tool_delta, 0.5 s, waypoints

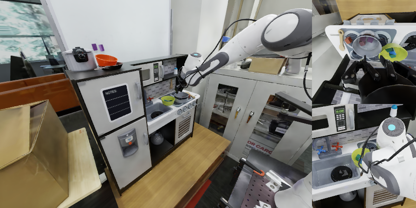R 181 375 901, -17 87 46, -79 16 -59, 56. Camera 479, -3 48 88, 100 5 0

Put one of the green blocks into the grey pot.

R467579510461492456500
